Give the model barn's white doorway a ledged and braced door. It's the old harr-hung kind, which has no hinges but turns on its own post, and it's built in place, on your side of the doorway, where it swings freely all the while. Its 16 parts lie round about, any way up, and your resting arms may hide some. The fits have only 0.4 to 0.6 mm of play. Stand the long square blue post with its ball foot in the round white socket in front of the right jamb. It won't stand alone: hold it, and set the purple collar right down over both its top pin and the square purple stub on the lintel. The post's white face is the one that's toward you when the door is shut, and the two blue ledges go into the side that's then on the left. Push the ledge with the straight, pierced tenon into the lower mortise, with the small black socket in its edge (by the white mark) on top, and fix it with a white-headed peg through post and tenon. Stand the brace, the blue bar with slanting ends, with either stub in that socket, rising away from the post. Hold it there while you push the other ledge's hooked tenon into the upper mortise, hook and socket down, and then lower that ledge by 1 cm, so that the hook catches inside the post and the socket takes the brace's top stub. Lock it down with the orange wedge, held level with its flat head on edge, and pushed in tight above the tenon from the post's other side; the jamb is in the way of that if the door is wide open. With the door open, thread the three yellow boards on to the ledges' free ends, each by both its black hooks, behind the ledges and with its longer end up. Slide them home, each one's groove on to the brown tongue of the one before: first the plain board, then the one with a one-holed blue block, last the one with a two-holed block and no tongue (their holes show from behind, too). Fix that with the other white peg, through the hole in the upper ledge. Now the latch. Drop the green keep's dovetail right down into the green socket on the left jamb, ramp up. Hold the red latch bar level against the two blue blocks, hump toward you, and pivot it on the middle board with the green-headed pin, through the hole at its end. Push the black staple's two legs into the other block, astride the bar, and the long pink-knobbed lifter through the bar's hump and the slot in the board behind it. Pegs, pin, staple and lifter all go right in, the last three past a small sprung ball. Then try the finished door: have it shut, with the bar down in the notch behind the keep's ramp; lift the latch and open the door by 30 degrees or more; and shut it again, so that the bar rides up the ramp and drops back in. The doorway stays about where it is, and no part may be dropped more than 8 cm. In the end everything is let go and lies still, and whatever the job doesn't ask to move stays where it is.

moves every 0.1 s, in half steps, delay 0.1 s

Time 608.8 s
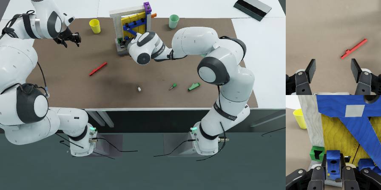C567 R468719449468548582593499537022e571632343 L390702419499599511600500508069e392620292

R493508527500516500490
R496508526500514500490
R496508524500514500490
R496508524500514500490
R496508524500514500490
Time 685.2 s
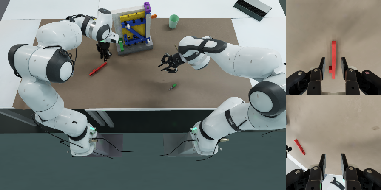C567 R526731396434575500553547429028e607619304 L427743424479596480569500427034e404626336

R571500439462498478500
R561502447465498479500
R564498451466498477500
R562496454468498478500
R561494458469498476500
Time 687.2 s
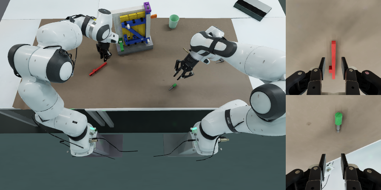C567 R548731379452581467563506422028e608619299 L427743424479596480569500427034e404626336

R518502499491500490500
R514502504493502491500
R509504504494502493500
R505506504
R501506503
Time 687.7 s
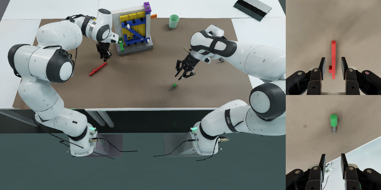C567 R550730379455582464562500422028e607619300 L427743424479596480569500427034e404626336

R499504502
hold
hold
R499496497
R499496497
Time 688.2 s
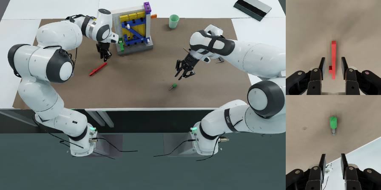C567 R550731379456582464562499422028e606619302 L427743424479596480569500427034e404625336

R499496497
R499496497
R499496497
R499496497
R499496497 L502522501
R499496497 L502538501
R499496497 L501550498
R499498497 L502544501
R499498497 L500544504
L501540509
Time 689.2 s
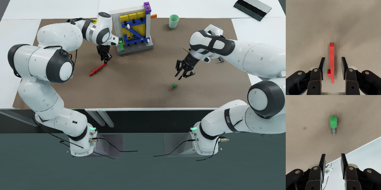C567 R550731379456582464562499422028e606619302 L427748422480596481568500427034e404626336

L502540512
L502540512
L502538512
R499502497 L502536512
R499502497 L502534512
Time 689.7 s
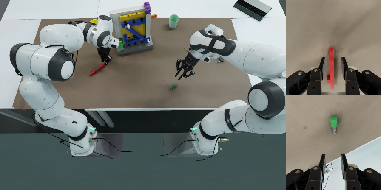C567 R550730379456582464562499422028e607619301 L427752422480596481568500427034e404626338

R499502497 L502534512
R499502497 L502528512
L502522512
L502518512
L502516512
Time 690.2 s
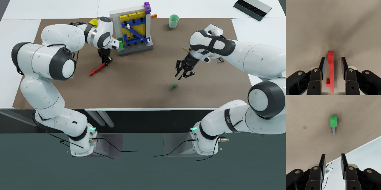C567 R550731379456582464562499422028e607619301 L427755422480596481568500427034e405627339

L502514512
L502510512
L504504510
L504498510
L502496505
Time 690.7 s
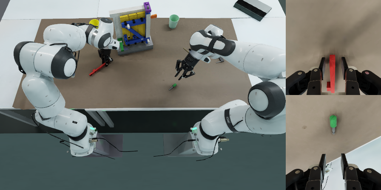C567 R550731379456582464563499422028e607619301 L427757423479596481569500427034e405628341

hold
L497496497
L498496495
L498496495
L500498496
L499498497
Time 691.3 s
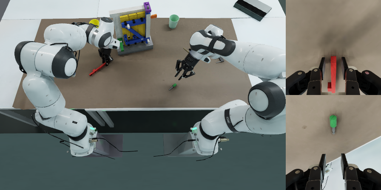C567 R550731379456582464563499422028e607619301 L427757424479596480569500427034e405628342

hold
hold
L500498500500500500466
L500498500500500500466
L500498500500500500467
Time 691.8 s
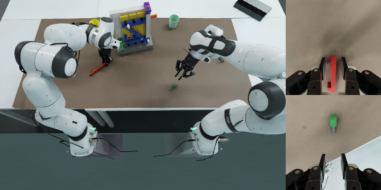C567 R550731379456582464563499422028e607619301 L427757424479596480569500427017e405628342

L501498498500500500483
L501498498500500500490
L501498498500500500490
L500498500500500500490
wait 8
L499472497
L499444497
L501420498
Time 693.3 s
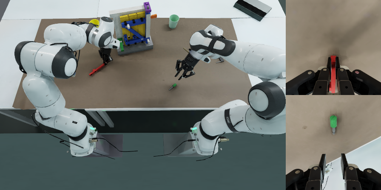C567 R550731379456582464562499422028e607619301 L427755424478595480569500428010e405628340

L501404498
L503428497
L502458494
L503488493
L505504493
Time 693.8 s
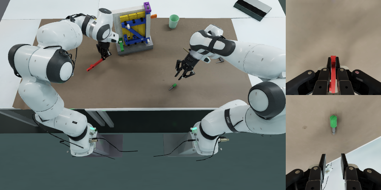C567 R550731379456582464562499422028e607619301 L426742424478596481569502428010e404625336

L505508493
L505508493
L505508493
L502508494
L502508494
L503506497
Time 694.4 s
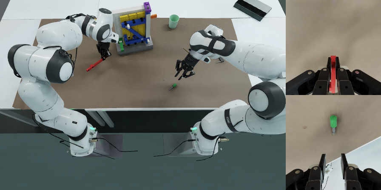C567 R550731379456582464562499422028e607619301 L426742424477595480569501427010e404625335

L504504500
L506502502
L506502502
L503500503
hold
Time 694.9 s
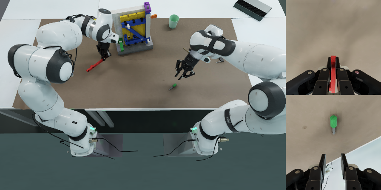C567 R550731379456582464562499422028e607619301 L427743423479596480569500427010e404625335

hold
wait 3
L528466484500496500490
L555432467500494500490
L570408457500478500490
L570394456501462503490
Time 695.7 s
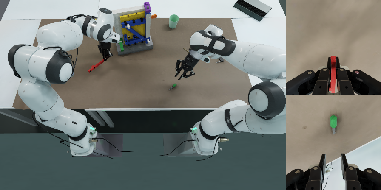C567 R550731379456582464562499422028e607619301 L431741422481596479570498428010e404625334

L551408465500452504490
L530432474500446504490
L518454482498444504490
L512466486498442504490
L510468487498440504490
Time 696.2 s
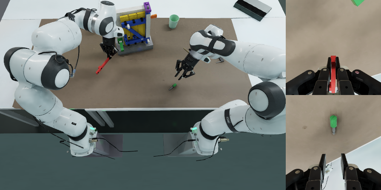C567 R550731379456582464562499422028e607619301 L441729416487596475587498450010e403623329

L509464489498440504490
L509460489498440504490
L508458486498442504490
L508458486498442504490
L509458484498442504490
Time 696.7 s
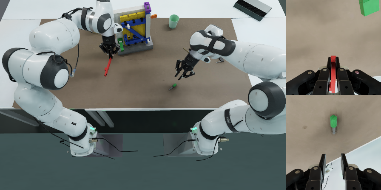C567 R550731379456582464562499422028e607619301 L444726415497596472599498484010e403623328

L507460483498442504490
L506462481498440504490
L505464478497440503490
L506466476497440503490
L504468476498442504490
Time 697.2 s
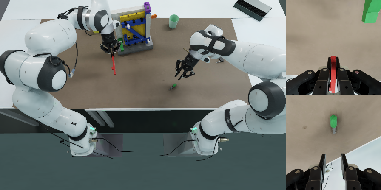C567 R550731379456582464562499422028e607619301 L448720414508596472597498522010e401622325

L504468476498442504490
L504470476501442503490
L504470476501440503490
L504472476501440503490
L504472476499440502490
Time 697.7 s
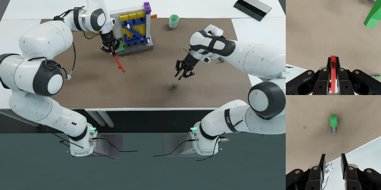C567 R550731379456582464562499422028e607619301 L451717412516596475586499551010e399621321

L506472476499440502490
L506474476501440503490
L504476480501440503490
L504478480501442503490
L504482484501442503490
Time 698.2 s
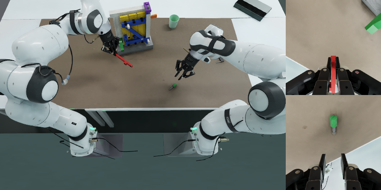C567 R550731379456582464562499422028e607619301 L454713411524595482563499578010e397620314

L503486488501442503490
L500492496499440502490
L497498501499440502490
L496502505499440502490
L494504508498442504490
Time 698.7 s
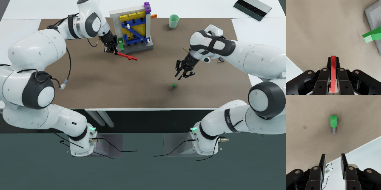C567 R550731379456582464562499422028e607619301 L455712413529595492528500596010e396619309

L494504508498442504490
L496502509499442502490
L496504514501442503490
L496504516501442503490
L496512535501450503490
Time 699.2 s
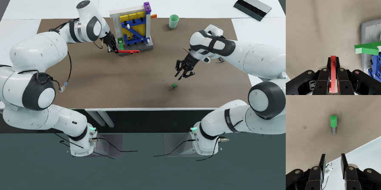C567 R550731379456582464562499422028e607619301 L455714419530595502494500600010e396619309

L496520552499460502490
L496524561499468502490
L496528572497480503490
L498524577497488503490
L500516578497492503490
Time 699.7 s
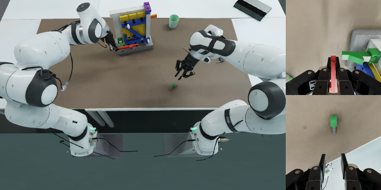C567 R550731379456582464562499422028e607619301 L454718427530595508476499597010e398620313

L502510568498494504490
L500504558
L497500549
L495496543
L492496540
